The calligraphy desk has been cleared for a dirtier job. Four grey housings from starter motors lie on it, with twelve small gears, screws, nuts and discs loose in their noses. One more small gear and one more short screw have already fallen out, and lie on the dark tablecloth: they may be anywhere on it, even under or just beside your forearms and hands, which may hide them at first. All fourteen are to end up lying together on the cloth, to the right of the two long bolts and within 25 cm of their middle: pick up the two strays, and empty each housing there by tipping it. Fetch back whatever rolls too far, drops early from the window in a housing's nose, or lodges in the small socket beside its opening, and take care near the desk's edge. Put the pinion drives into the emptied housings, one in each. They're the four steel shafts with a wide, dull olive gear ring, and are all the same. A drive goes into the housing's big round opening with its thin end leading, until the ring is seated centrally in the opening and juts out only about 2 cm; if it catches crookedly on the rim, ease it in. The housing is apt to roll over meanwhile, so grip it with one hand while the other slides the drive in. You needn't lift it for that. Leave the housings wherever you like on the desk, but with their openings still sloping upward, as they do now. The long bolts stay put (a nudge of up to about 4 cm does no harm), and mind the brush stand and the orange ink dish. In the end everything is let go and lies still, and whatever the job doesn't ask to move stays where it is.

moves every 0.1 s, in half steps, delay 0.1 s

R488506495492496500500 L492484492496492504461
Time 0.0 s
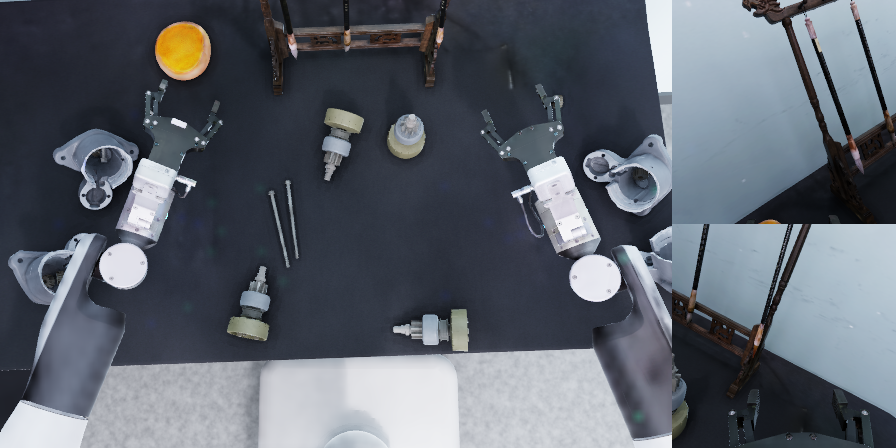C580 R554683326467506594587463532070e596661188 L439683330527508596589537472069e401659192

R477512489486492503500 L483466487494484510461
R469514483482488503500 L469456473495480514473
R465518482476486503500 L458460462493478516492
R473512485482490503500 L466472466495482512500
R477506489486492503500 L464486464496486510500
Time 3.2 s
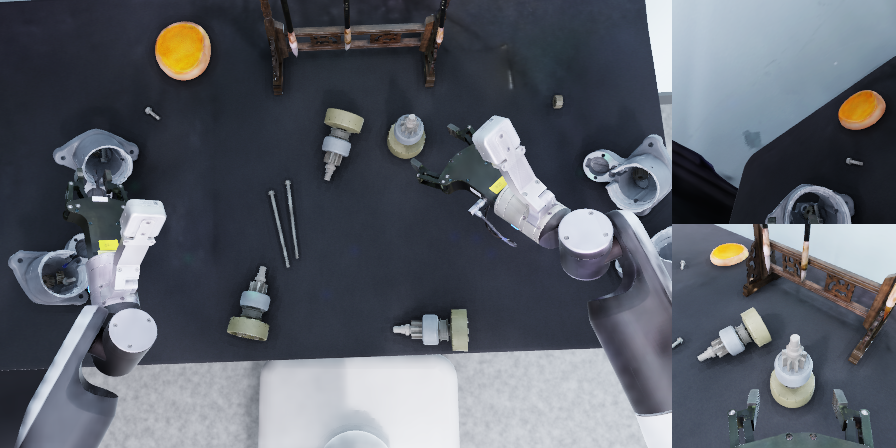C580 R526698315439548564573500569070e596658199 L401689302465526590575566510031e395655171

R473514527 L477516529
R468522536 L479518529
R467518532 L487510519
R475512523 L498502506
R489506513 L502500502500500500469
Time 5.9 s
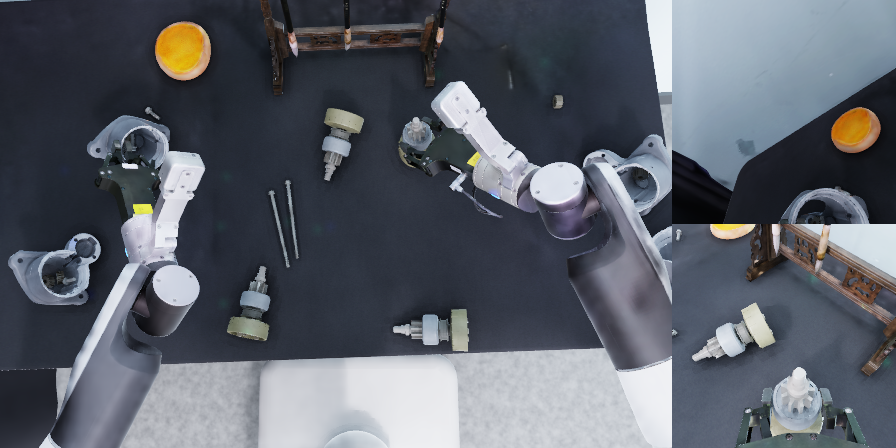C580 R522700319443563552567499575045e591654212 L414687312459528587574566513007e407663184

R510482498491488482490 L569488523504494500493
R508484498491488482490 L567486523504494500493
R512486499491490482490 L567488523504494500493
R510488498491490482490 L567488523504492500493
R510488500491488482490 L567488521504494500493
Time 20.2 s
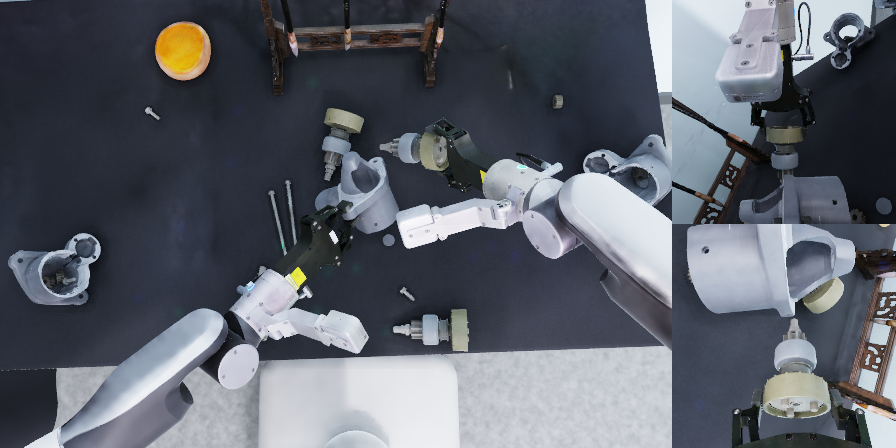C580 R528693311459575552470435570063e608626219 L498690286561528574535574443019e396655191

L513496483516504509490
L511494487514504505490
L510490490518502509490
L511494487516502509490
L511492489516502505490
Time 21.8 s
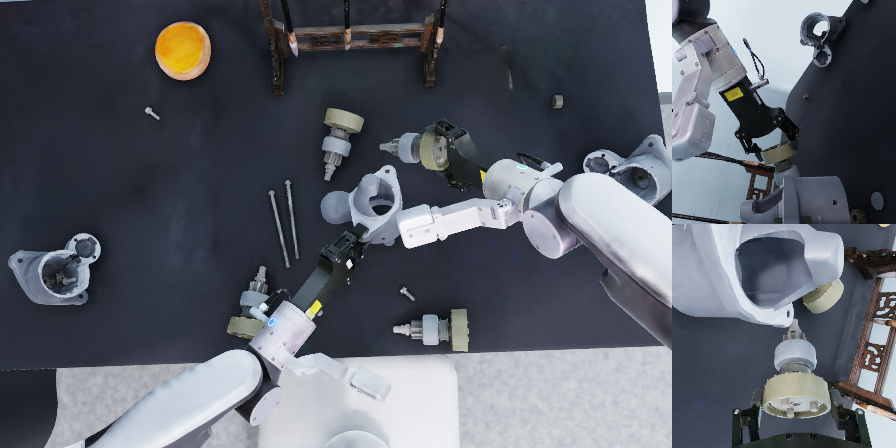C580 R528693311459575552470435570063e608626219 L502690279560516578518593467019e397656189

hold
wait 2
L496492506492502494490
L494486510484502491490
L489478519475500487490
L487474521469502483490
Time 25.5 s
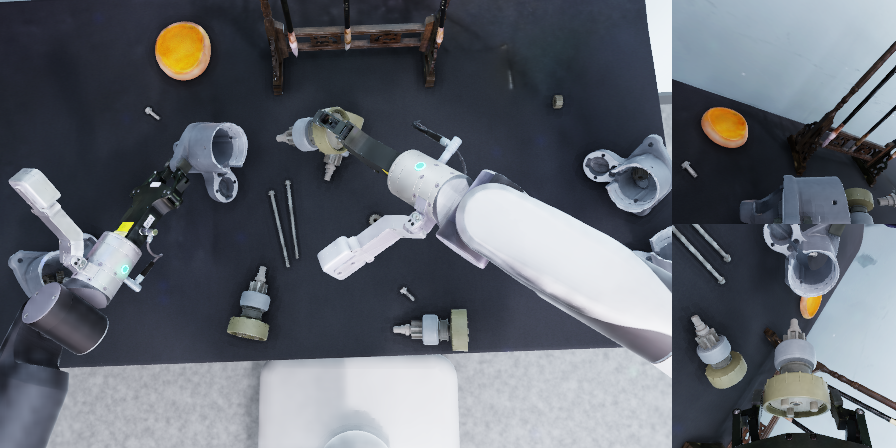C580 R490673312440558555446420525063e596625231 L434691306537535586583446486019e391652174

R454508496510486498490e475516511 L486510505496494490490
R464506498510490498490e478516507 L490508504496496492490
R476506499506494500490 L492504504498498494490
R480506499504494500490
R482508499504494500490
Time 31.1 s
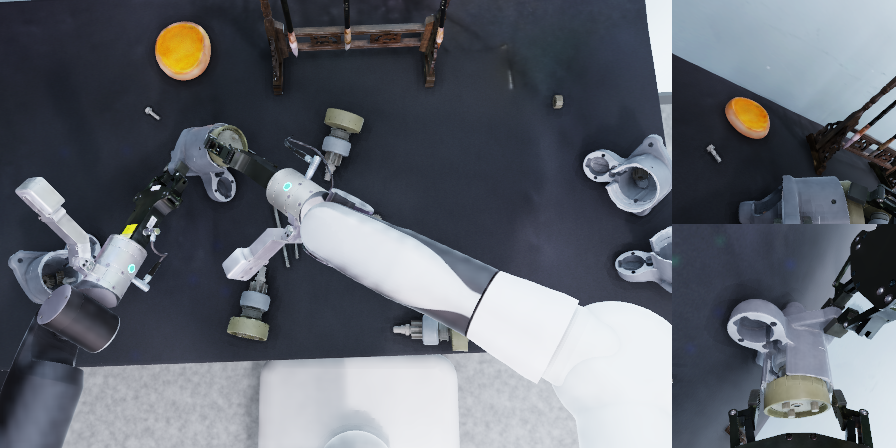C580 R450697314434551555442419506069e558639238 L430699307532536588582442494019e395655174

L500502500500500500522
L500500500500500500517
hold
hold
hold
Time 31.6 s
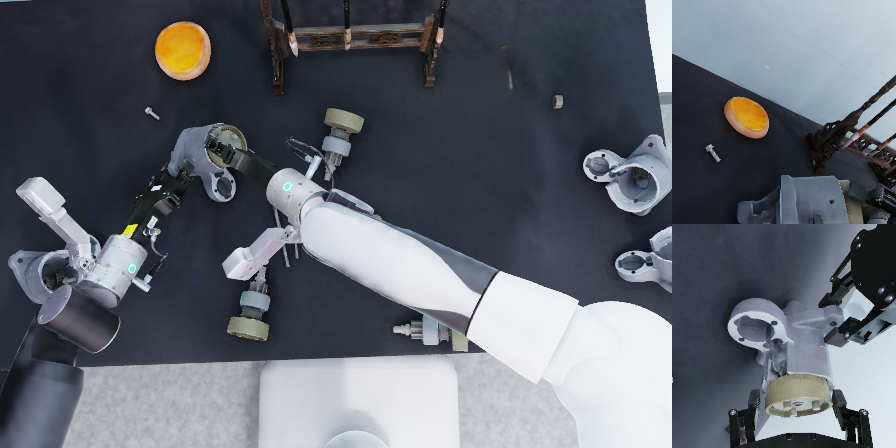C580 R450697314434551555442419506069e559639238 L431699306532535588581442493039e395655173

hold
R515488487
R531476474
R555472475500504502461 L495494488
R565472477502510506461 L491486476
R561478479500510508473 L489484473
R563492483501514512492 L483476471498502504500
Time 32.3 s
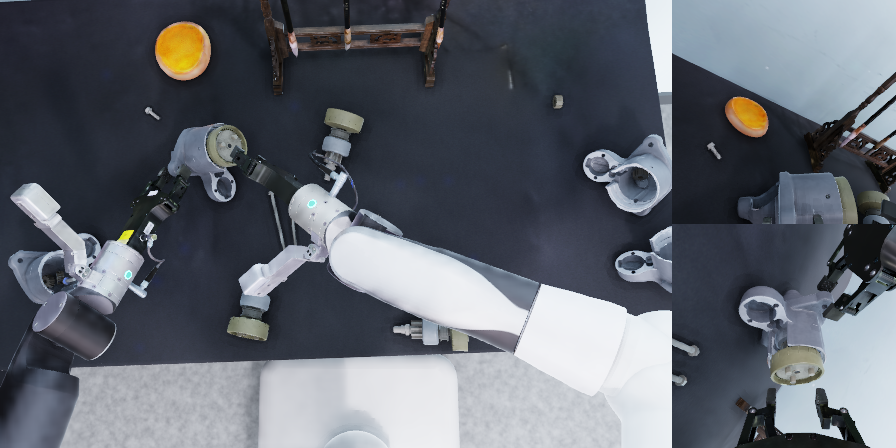C580 R459691308435549558445417507034e572638236 L430697304532535588581442493039e393653171

R572496493501522516500 L476468467496504508500
R564504491499520514500 L477472471498506508500
R562502493501520514500 L480484497497510514500
R570500493501524518500 L481490519493514520500
R562504491499520514500 L481486527495512518500
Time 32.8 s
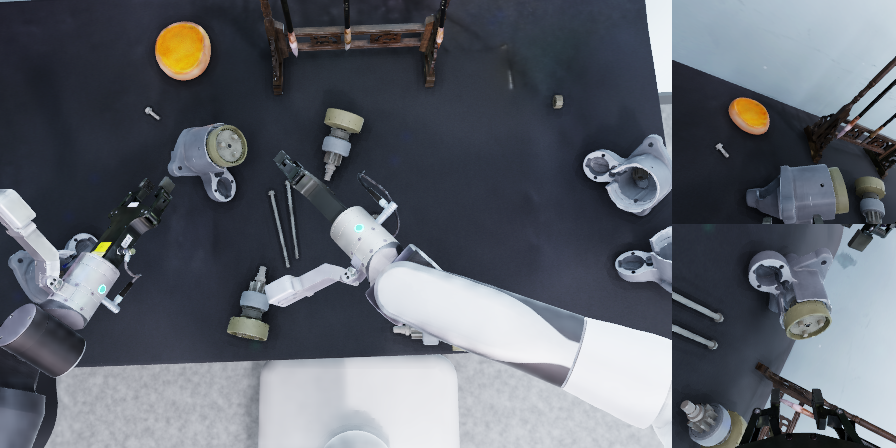C580 R475689306440539570459410515030e585643228 L425692299534541584585449490039e387646168

R562506491499520514500 L481490531497512518500
R568500493501522518500 L480494533495514520500
R562506491501520514500 L481490531495512518500
R564506491501520512500 L481492531495512518500
R568502491499522516500 L482496535495516520500
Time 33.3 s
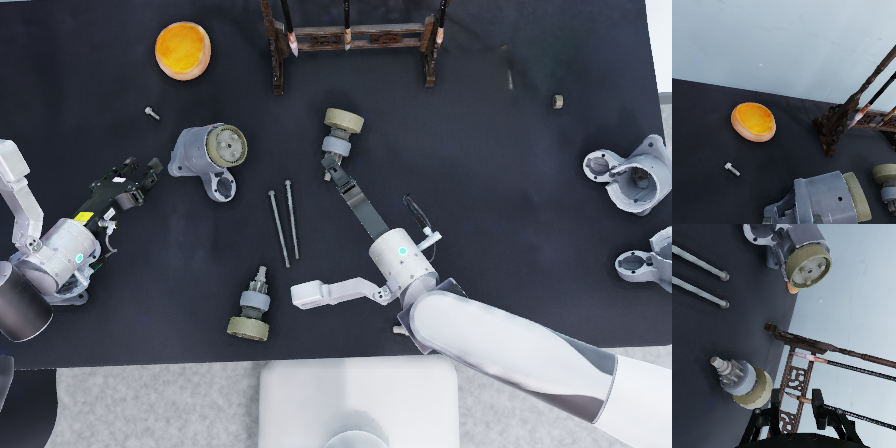C580 R491689304449530581475405520030e594647218 L421691306536552578591463482039e383642179

R562504493499520514500 L482492533497512516500
R562504491501520514500 L480494533497512516500
R570502491501524516500 L480500533495514520500
R562506491499520514500 L479496531495510518500
R560504491501520514500 L483500531495512518500
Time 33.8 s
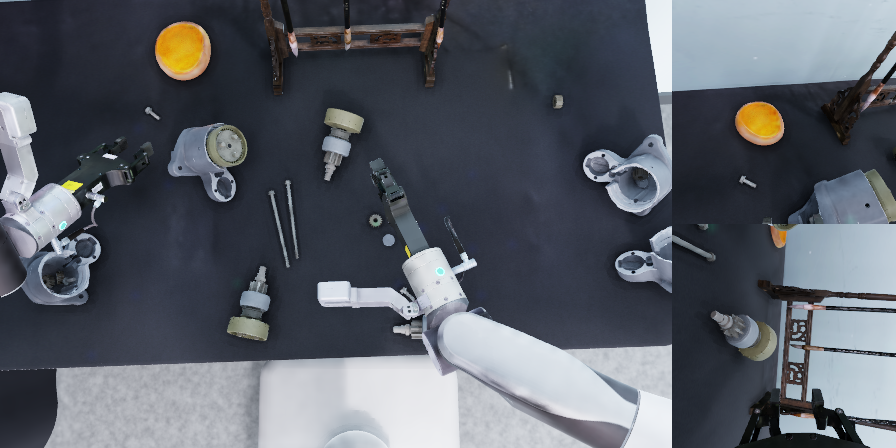C580 R507689302462523590493403522030e599651207 L416692313536562570593478472039e382639190

R570502491501524516500 L480510535495514520500
R560506489499520514500 L484508533497512516500
R562504491501520514500 L486522533495512516500
R570500491501522518500 L484540535493514518500
R562504491499520514500 L487534531495512514500
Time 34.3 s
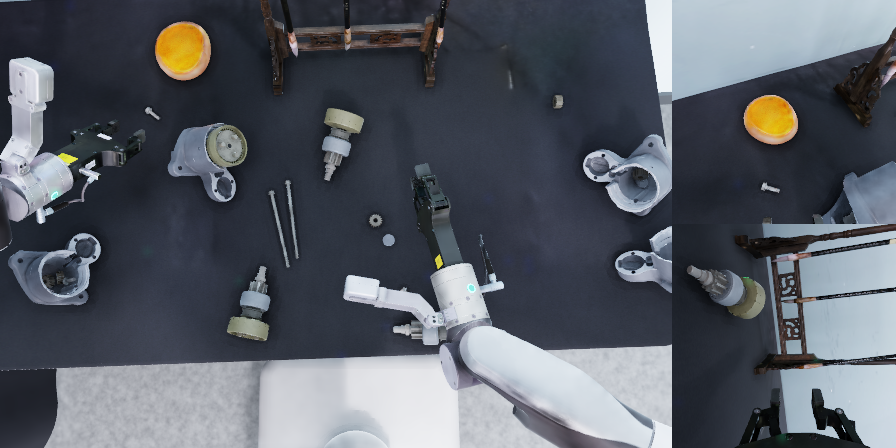C580 R523688300477517596512403520030e602653197 L411697321532572562592492461039e384637202

R562504491501520514500 L491526526497508512500
R570500491501522516500 L489530523497508512500
R560504491501520512500 L495526518498508508500
R560502491501520514500e498512458 L498510510
R568502491501524518500 L502502504
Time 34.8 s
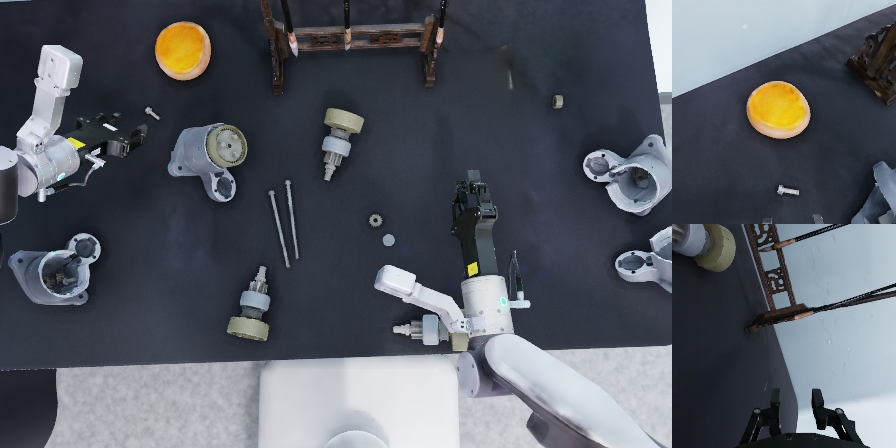C580 R539688299493514599528405516030e604655188 L408705326529577557589500454039e388637211

R558502489501520516500
R556502489501518514500
R568500491501522516500
R558500491501520514500
R558500491501520516500
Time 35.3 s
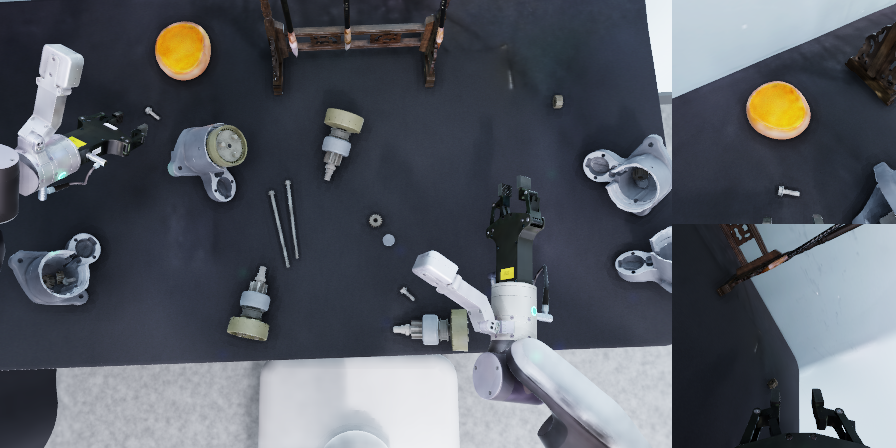C580 R556688296511514598544410508030e603656178 L408705326529577557589500454039e389637212

R566500491501524518500
R558500491501520514500
R556500489503520516500
R568498491503524518500
R558500491501520514500
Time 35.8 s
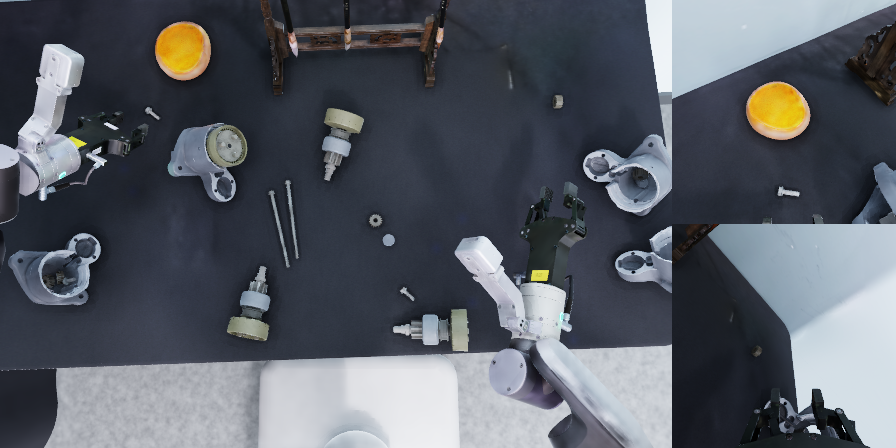C580 R571687294528515595557418497030e602658172 L408705326529577557589500454039e389637212

R558498491503518514500
R566498491503522518500
R558498491501520514500
R550498492501518514500
R550498494501518514500
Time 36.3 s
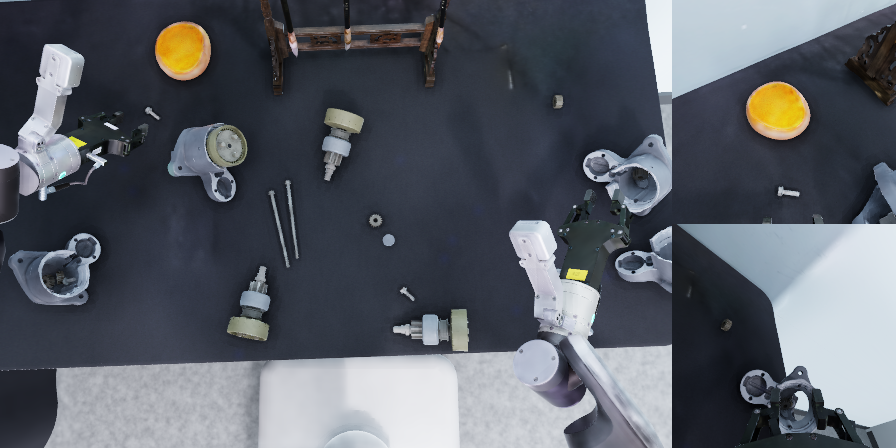C580 R586687292542519589566427485030e600659167 L408705326529577557589500454039e389637212

R546498494502516510500
R538498494502514508500
R524500497500508506500
R520500497500506504500
R520500497500506504500
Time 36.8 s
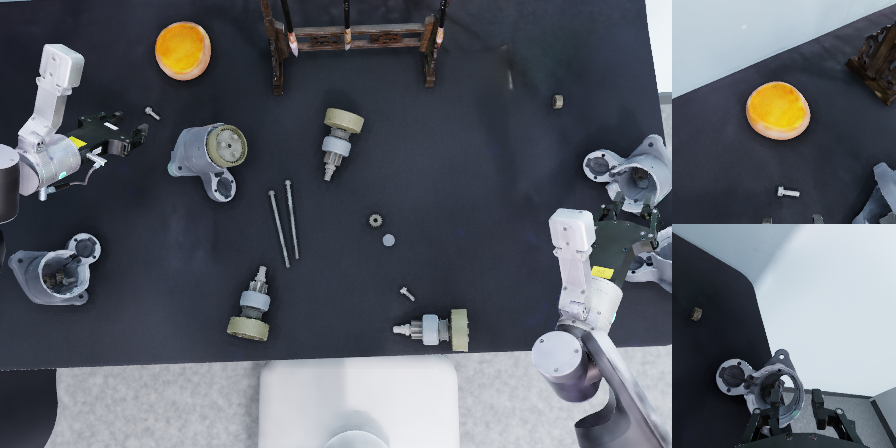C580 R596687291550522584570432477030e598660165 L408705326529577557589500454039e389637212

R518500497500506506500
R516500497500506504500
R516498497500506504500
R516500497500506504500
R516498499502506504500
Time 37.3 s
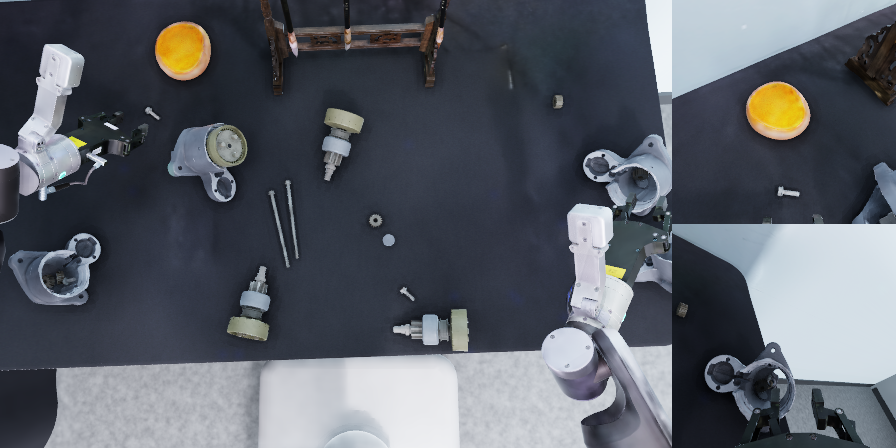C580 R600687290553524581571435473030e598660165 L408705326529577557589500454039e389637212

R510500500
R504500500
hold
hold
L500504504
L502508508
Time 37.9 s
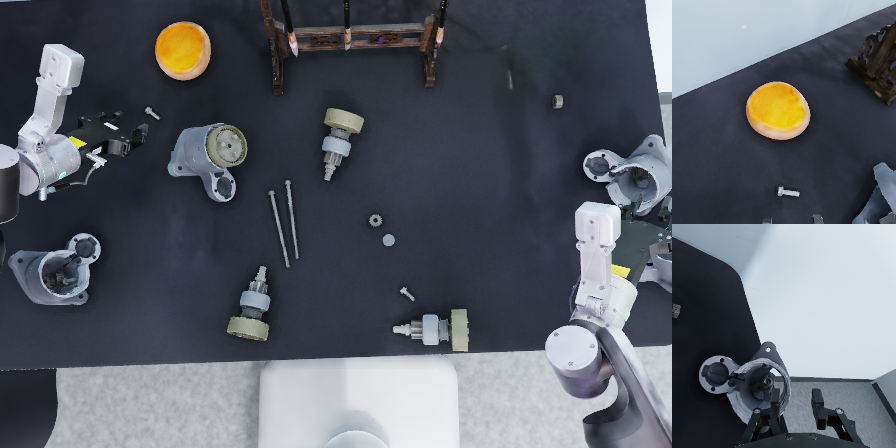C580 R601687290554524581571436471030e597661165 L408705326529577557589500454039e389637212

L506508510
L506508510
L504510510
L504510510
L506508510
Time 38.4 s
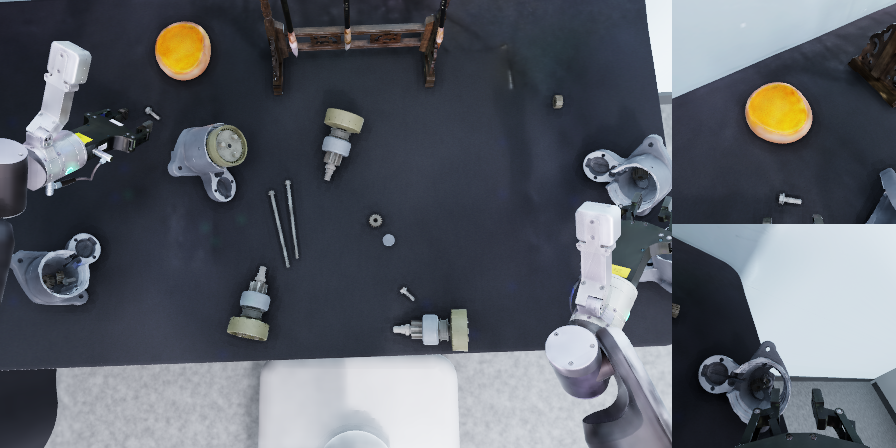C580 R601687290554524580571436471030e597661165 L409707329529577557589500454039e391638215

L506508510
L504510510
L504510510
L504510510
L504510510
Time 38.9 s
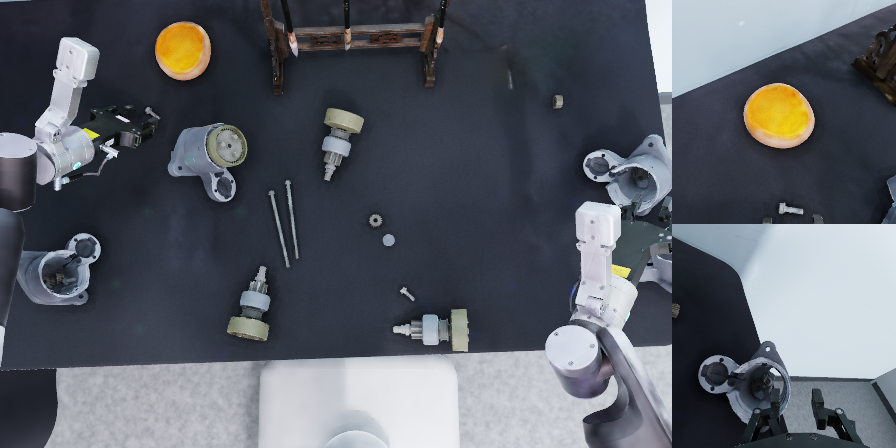C580 R601687290554524580571436471030e597661165 L411710331529577557589500454039e394639218

L504510508
L506510508
L506510510
L504510510
L504508508
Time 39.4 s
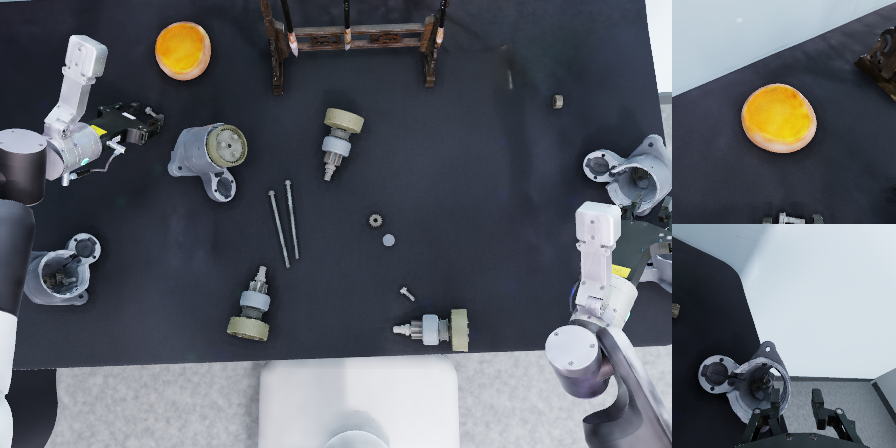C580 R601687290554524580571436471030e597661165 L412713333529577557589500454039e397639220

L502510506
L502512504
L502512502
L502512502
L502514502
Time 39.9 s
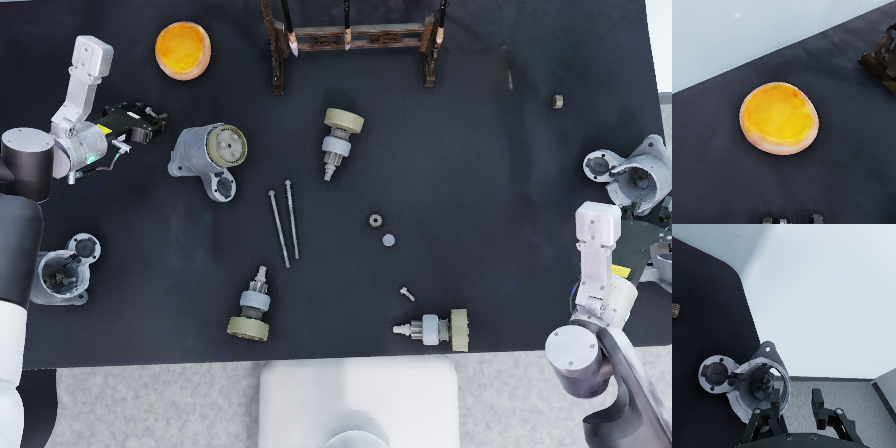C580 R601687290554524580571436471030e597661165 L412715335529576557589500454039e399640222

L500514500
L500500500500500500500
L500500500
hold
L496502500
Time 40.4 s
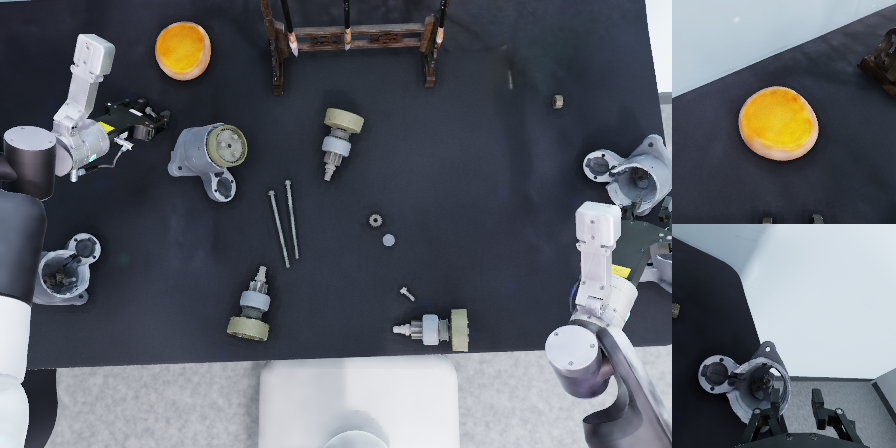C580 R601687290554524580571436471030e597661165 L413715336530576558589500454039e401640223

L498502498500500500460
L498502498500500500460
L498502498500500500475
L498502498500500500475
L498502498500500500475
L500490498
L500478498
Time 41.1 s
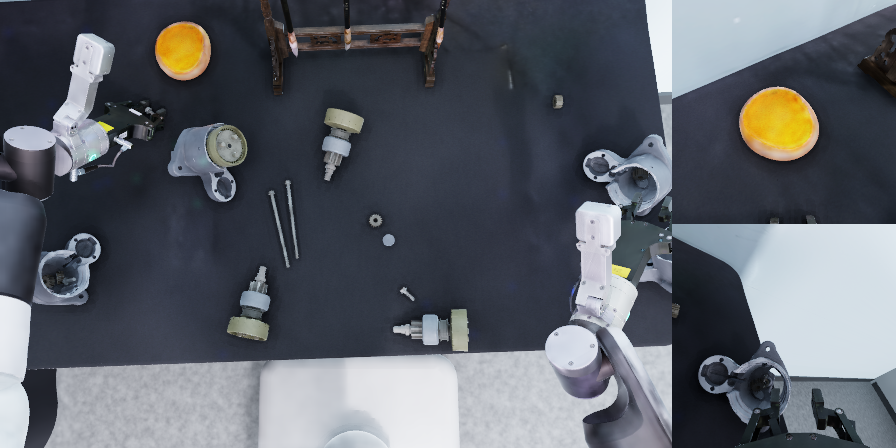C580 R601687290554524580571436471030e597661165 L413715336530576558589500453026e400640223

L498448502
L496426502
L496448504
L496480504
hold
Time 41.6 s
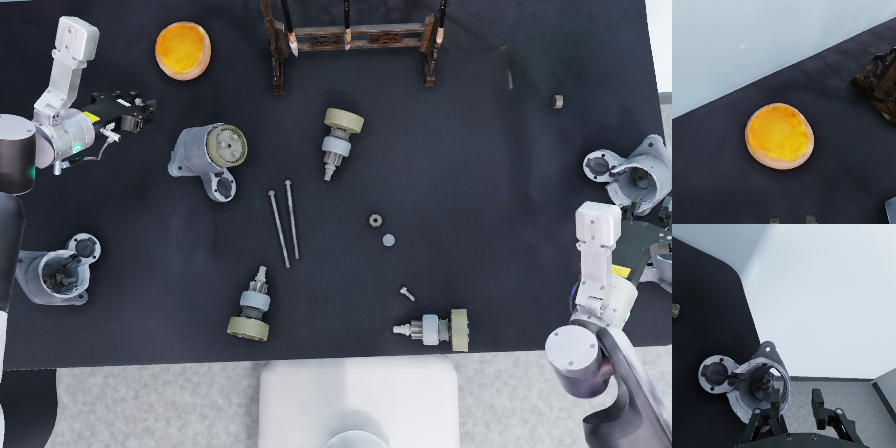C580 R601687290554524580571436471030e597661165 L413705336530576558588500453026e395637221

hold
R515516515 L510472494500508500490
R530534533 L521446487500518500490
R527526529 L525432487502522502490
R517512517 L525432485502522502490
R511508513498500498500 L527434485500522500490
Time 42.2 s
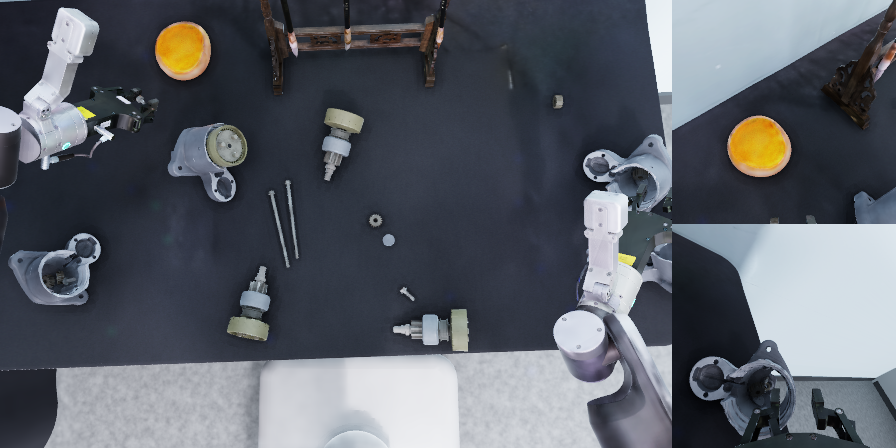C580 R606692295555524580571436471030e597661168 L418695332537576553582500442026e392633220

R506506510 L516454491500514500490
R506504510 L525460487502516502490
R509506512 L543460472500520502490
R513508511 L549454472502522500490
R508504508 L531470480502516500490
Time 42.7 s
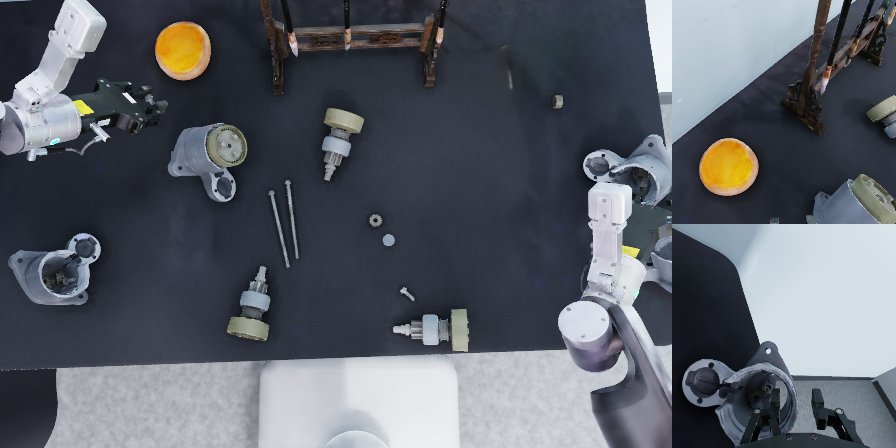C580 R608694297555525580571436471030e597661170 L427683327546576546570500429026e389629219

R502500504 L535486478502512502490
L550492468500516502490
L560494461500518500490
L539496474500512500490
R500500500500498500470 L541498474500510500490
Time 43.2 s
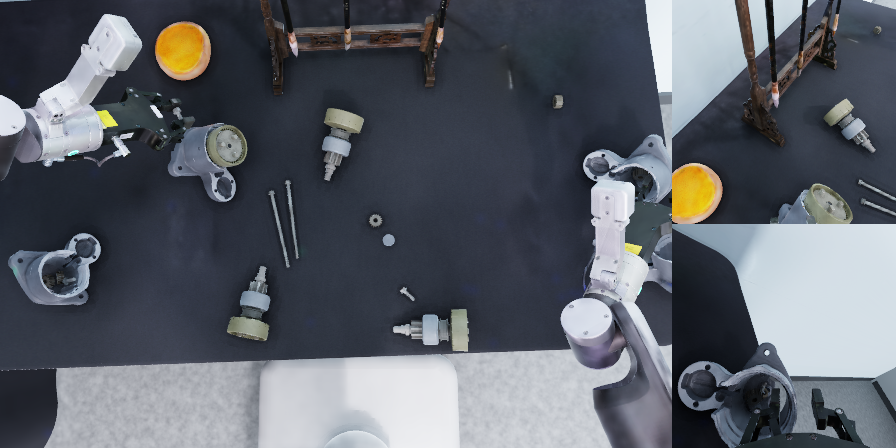C580 R609694298555525580571436471030e597661171 L439679320552576539560501420026e387628217

R500500500500500500470 L552500465500514500490
R500500500500500500483 L562500461500516500490
R500498502500500500491 L541500472500510500490
R500498502500500500491 L543500474500512500490
R498498500502500500491 L552500465500514500490
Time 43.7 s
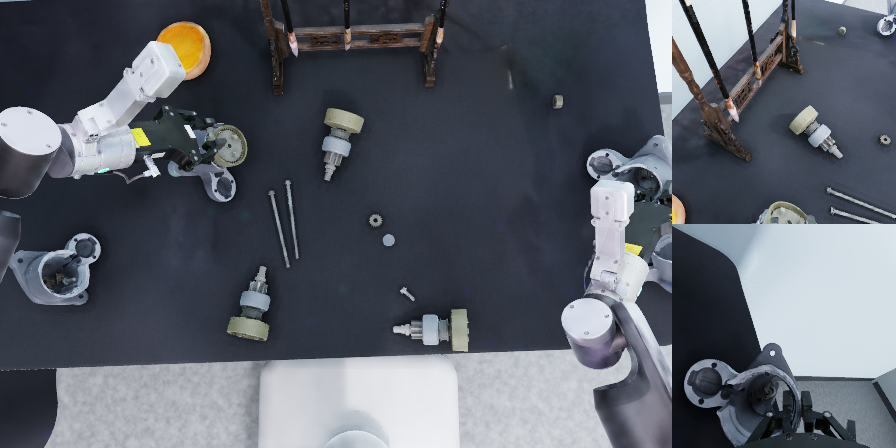C580 R609694298555525580571436472009e597661171 L451679312556576533551501414026e387629216

R500500500 L564500461500516500490
L547500472500512500490
L547500474500512500490
L554500467500514500490
L566500459500518500490
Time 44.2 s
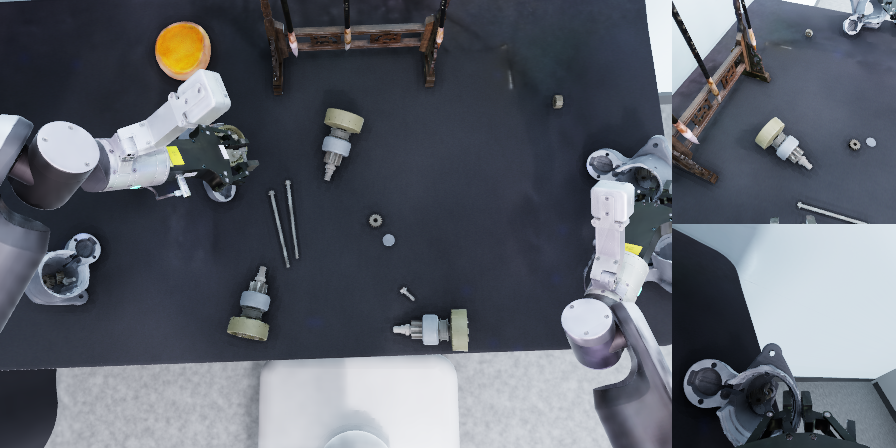C580 R609694298555525580571436471009e597661171 L464679304559576527541501409026e388630217

L545500472500512500490
R498482500 L547498472500512500490
R496464502 L556498467500514500490
R498450504500498500492 L568498461500518500490
R502460504 L547498474500512500490
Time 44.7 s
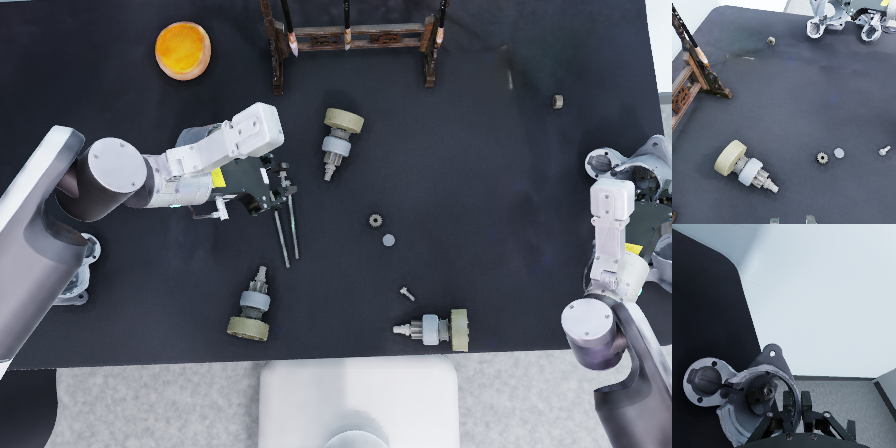C580 R608691298554526580572436472009e598661171 L477680295562577519529500404026e391632219

R479466515500492502492 L545504474500512500490
R455470526494484504492 L552514467500518500490
R444458535494480504492 L564518461500522500490
R465466526498486502492 L543510476500514500490
R461470526498486502492 L537524480500514498490
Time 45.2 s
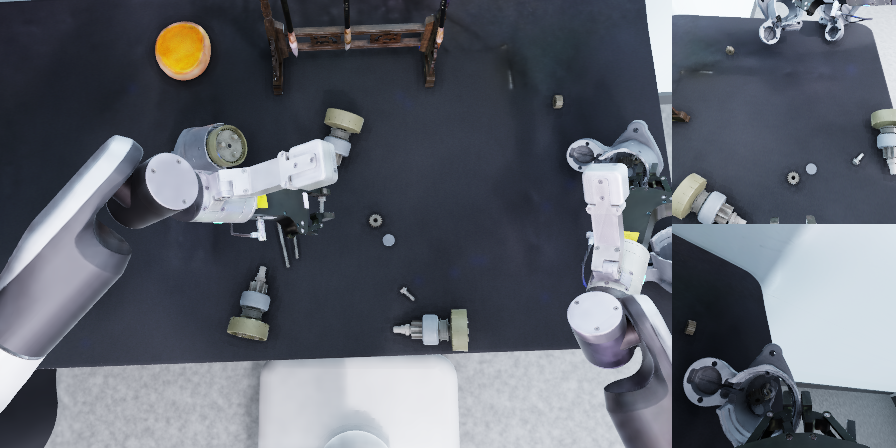C580 R599685302544532584576437484009e601659174 L490683287563577510515500401026e395634223

R447478529494482502492 L539542478502520500490
R438470535496478504492 L543554470498524500490
R461474526498486502492 L529536481498516500490
R463476522496486500492 L523540487500514500490
R447480525494480500492 L527552487502520500490
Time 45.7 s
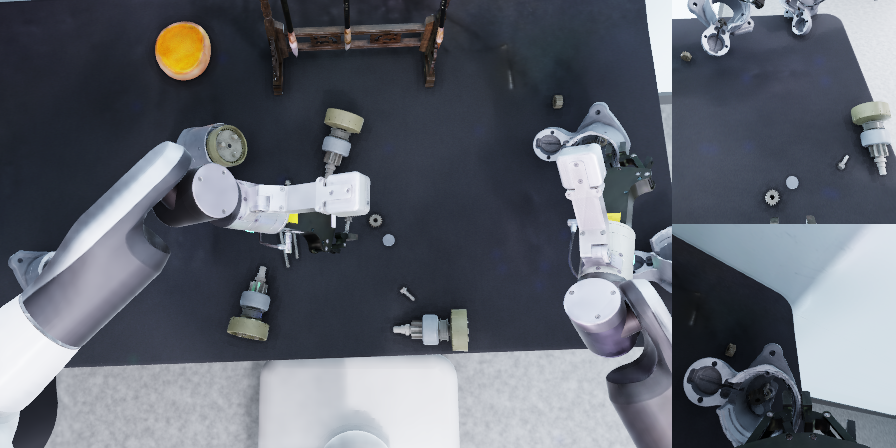C580 R587682308530539587579439499009e603657180 L498693281564577500499500400026e401637226

R439474527494478502492 L529564481498522500490
R461478520496486500492 L521544487498514500490
R457480520496486500492 L514546493500508500490
R441484523494480500492 L512558493500508500490
R437480525494478498492 L510566490498506500490
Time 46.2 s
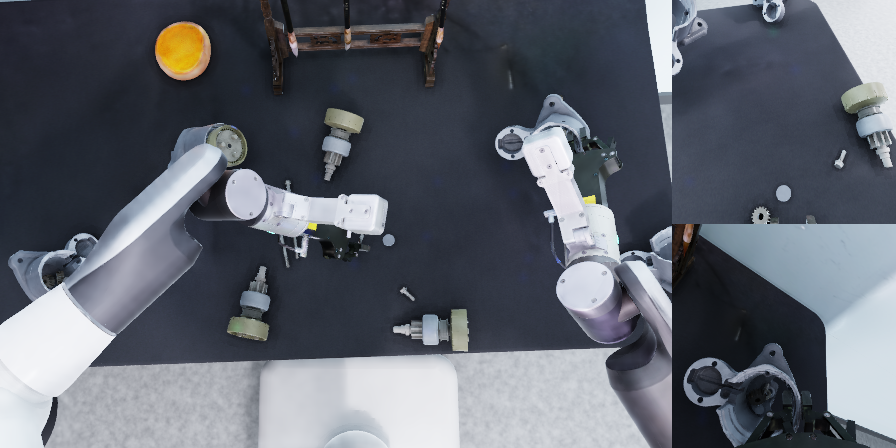C580 R572680313515546588579441518009e605654188 L503706279564577491486500401026e407640228

R439480525492476496492 L508542496
R437480525492476496492 L504524498
R447480523494480496492 L502512500
R445484519492478494492 L502506500
R439486517488474493492
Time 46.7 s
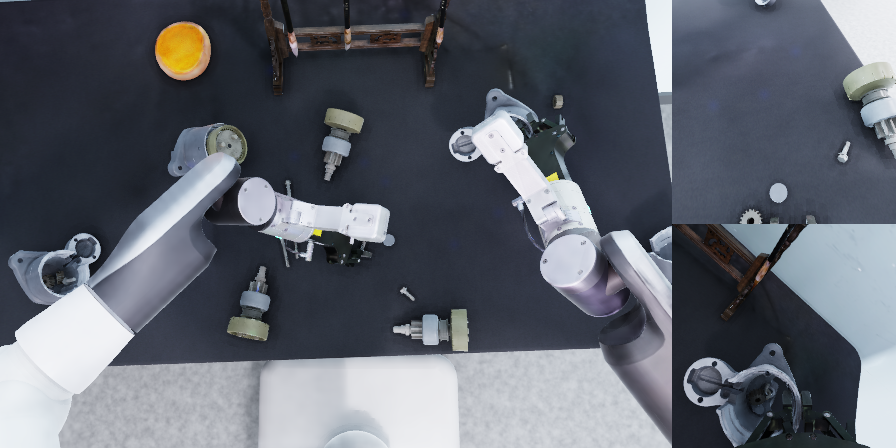C580 R555679317497555584572443540009e605649199 L504714278563577489484500401026e411643228

R457484516494480494492
R457482518494480492492 L502500500502502500514
R443492513487474489492 L502500500502502500510
R459484512494482492492 L502500500500500500507
R469482514493484488492e496458546
